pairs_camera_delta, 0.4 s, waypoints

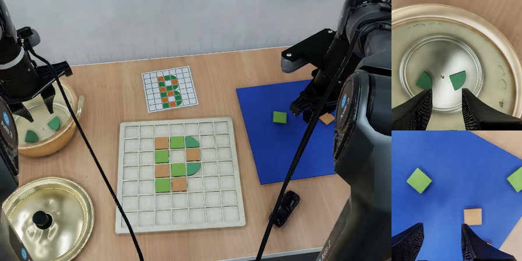R 228 -35 719, -2 52 85, 84 -45 30, 44. L -291 -38 715, 0 51 86, 84 -46 28, 33. Camera 655, 0 -52 -86

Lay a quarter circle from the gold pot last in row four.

R: position x=+32 y=+7 z=+28 rotation rx=-0.4 ry=-2.1 rz=-4.9 grip=+1 | L: position x=+5 y=+11 z=+33 rotation rx=-1.4 ry=+0.6 rz=+0.5 grip=-1
